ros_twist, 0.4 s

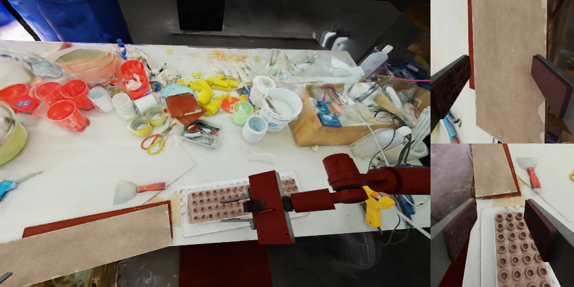R 296 67 223, 0 78 -62, 100 0 0, 45. L 138 707 72, 68 -22 -70, -73 -12 -67, 57. Camera 257 136 739, 45 -9 -89, -6 -100 7

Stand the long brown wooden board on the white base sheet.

right_twist: {linear: {x: 0.000, y: 0.000, z: 0.000}, angular: {x: 0.00, y: 0.00, z: 0.00}}
right_gripper: {position: 0.045}
left_twist: {linear: {x: -0.078, y: -0.026, z: -0.093}, angular: {x: 0.13, y: -0.69, z: -0.01}}
left_gripper: {position: 0.058}
